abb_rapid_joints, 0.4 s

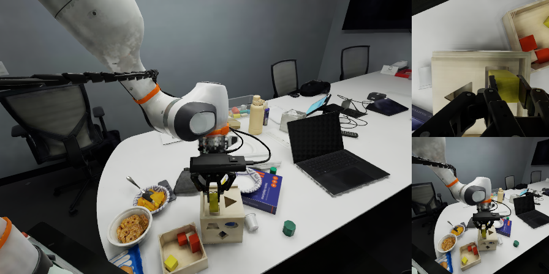R joints -10 13 -20 -139 -8 144 -50, 378 -253 190, -20 -7 -98, -42 91 2, 28. Camera 23 -415 646, 77 38 -51, 42 -91 -5
MoveAbsJ [-10.5,12.6,-19.6,-139.4,-8.3,144.0,-50.2], vmax, fine, tool0;
g_MoveTo 28.3;

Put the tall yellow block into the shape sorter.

MoveAbsJ [-10.5,14.1,-19.5,-139.0,-7.8,145.0,-50.4], vmax, fine, tool0;
g_MoveTo 0.4;
